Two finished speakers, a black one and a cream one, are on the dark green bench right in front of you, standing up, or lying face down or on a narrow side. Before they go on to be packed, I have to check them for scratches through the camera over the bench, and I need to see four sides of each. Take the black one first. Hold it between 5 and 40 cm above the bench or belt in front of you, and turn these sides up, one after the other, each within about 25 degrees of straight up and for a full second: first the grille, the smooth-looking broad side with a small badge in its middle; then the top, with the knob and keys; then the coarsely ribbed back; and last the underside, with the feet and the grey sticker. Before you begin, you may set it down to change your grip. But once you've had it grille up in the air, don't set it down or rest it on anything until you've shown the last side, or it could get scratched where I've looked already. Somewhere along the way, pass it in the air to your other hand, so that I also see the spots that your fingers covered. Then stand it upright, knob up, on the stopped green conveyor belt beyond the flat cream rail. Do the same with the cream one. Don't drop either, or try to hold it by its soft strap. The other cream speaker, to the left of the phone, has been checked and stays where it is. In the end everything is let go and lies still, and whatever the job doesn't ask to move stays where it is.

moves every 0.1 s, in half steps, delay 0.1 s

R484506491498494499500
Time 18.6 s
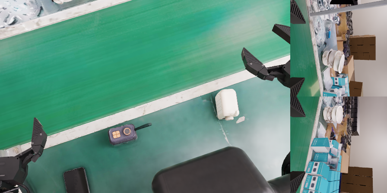C576 R572676338441524577580500561108e615695212 L417681285493527596600501507108e463698160

R469514482495486497500
R434528462492472491500e564464500
R408540448488460489500e584452511
R397552435486454485500
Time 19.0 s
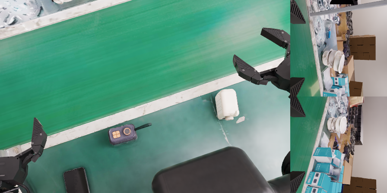C576 R560680331430531564567500574108e623692215 L417681285493527596600501507108e463698160

R393552433488454484500
R395554426491454483500
R399558419491454483500
R405560412491454483500e555462573
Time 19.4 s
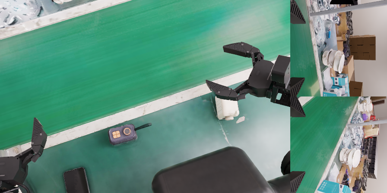C576 R541690319418542540543499590108e634686223 L417681285493527596600501507108e463698160

R410562407494454483500e548462585
R413564407495456484500
R413562409495458484500
R415560410498458483500
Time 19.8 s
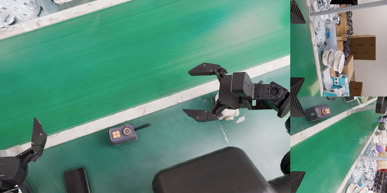C576 R521704298417555508510501600108e641680244 L417681285493527596600501507108e463698160

R417556416503458483500
R421552421502460485500e448514620
R425548425503462486500e429526605
R445534448503472490500
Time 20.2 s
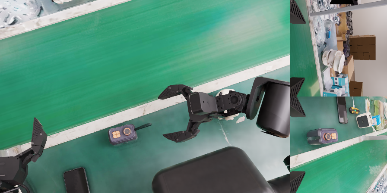C576 R505716282425565486482500598108e634682265 L417681285493527596600501507108e463698160

R460518461503480495500
R481510485502492497500
R493502496
hold
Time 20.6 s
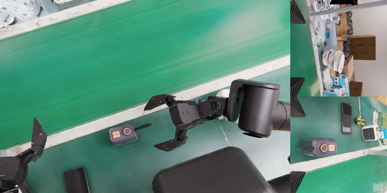C576 R500719277428567481474500597108e627685272 L417681285493527596600501507108e463698160

hold
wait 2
R489510499
R480522498
R462538494500500500490
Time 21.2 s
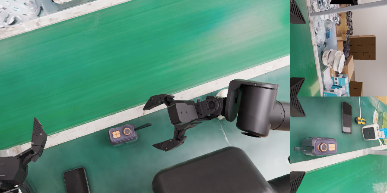C576 R499721277428567480474500597108e624687273 L417681285493527596600501507108e463698160

R449550492500500500490
R448550486499498502481
R452546487500500500485
R466534490500500500480
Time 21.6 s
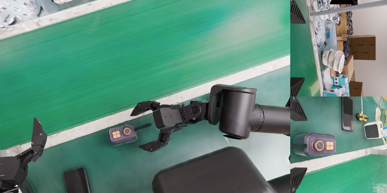C576 R489731276428567481474500597090e618691273 L417681285493527596600501507108e463698160

R475520491500498500485
R489510499500500500491
R496502500
R499500502502500501460
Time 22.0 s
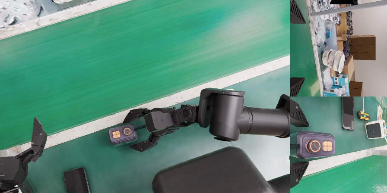C576 R486733274428567480474500597076e614693273 L417681285493527596600501507108e463698160

R500500500502500501460
R500500500500500500460
R501500498500500500460
R501500498500500500460
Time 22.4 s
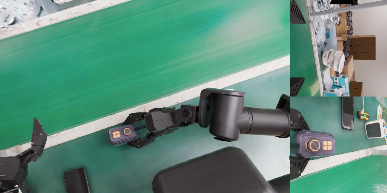C576 R486733275428566481474500597054e614693273 L417681285493527596600501507108e463698160

R501500498500500500460
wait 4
R500486500 L517502503500506500500
R500472500 L532504504498510499500
R500442504496502502490 L563508511496520500500
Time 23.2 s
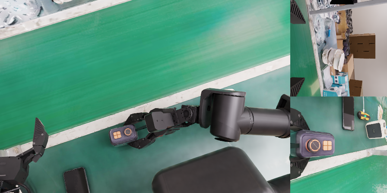C576 R487732274429567480474501597054e614693273 L419681286496527596600501504108e462697158

R501418510492502507490 L592510516495528502500e463464463
R511422525472506512490 L607514517495534502500e453460462
R525440537454510513490 L613520516493536501500
R542462551438514508490 L614516519494536499500
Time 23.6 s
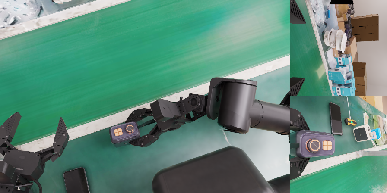C576 R490718275425558468475520595054e614694272 L440684289517531594598502482108e454692155

R547468554427512507490 L614514519495536502500
R547474559422506499490 L612512518494534503500e435486518
R545474555422500495490 L615512517495536502500e428488530
R542468556426496488490 L615510512496536502500
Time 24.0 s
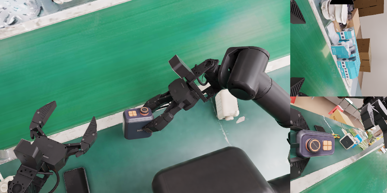C576 R501713283424532443478569569054e613693274 L463686293539535585590502457108e443690159

R541468553425490483490 L612506509496536502500
R536468550430486481490 L607498501496536502500
R534474545435482477490 L601492496495536504500
R525482533456484480490e473428584 L575494494496526502500e445488556
